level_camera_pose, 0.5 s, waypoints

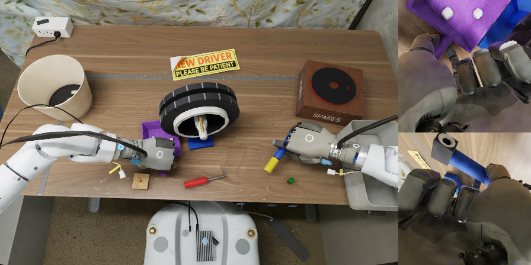R 256 737 275, -12 95 30, 77 28 -58, 18, tips -33 -159 232, -32 -188 233, -9 -152 134, 12 -153 130, 32 -156 123. L -121 797 252, -5 93 37, 99 0 14, 15, tips -50 156 225, -51 182 227, -23 155 128, -2 156 126, 18 165 120. Camera 823, 0 91 41, 100 0 0
R564684319488595530577528442018t500500500i500500500m500500500r500500500l500500500 L470699313495593537599500514015t500500500i500500500m500500500r500500500l500500500

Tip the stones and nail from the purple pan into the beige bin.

R549688314486599505592514464000 L470699313495593537599500514000
